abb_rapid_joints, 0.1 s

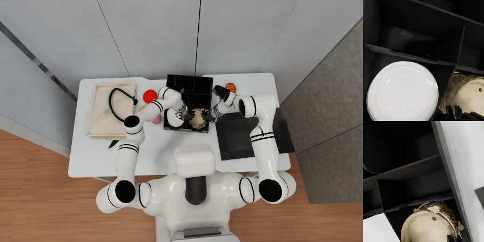R joints 102 91 -45 68 36 24 -4, 397 -95 89, 11 27 -96, -36 -89 -29, 7. L joints -77 -107 -46 -33 -90 62 139, 404 -11 87, 3 -29 -96, 10 -95 29, 9. Camera -40 37 1278, 34 0 -94, -4 -100 -1
T_ROB_R: MoveAbsJ [102.1,90.8,-45.3,68.1,36.4,23.7,-3.9], vmax, fine, tool0;
T_ROB_R: g_MoveTo 7.2;
T_ROB_L: MoveAbsJ [-76.6,-107.1,-46.0,-32.7,-89.6,62.3,138.9], vmax, fine, tool0;
T_ROB_L: g_MoveTo 8.7;

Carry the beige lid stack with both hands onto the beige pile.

T_ROB_R: MoveAbsJ [102.4,90.5,-45.2,68.6,36.4,23.7,-4.0], vmax, fine, tool0;
T_ROB_R: g_MoveTo 19.8;
T_ROB_L: MoveAbsJ [-76.5,-106.6,-45.9,-33.4,-89.6,62.3,138.0], vmax, fine, tool0;
T_ROB_L: g_MoveTo 19.7;
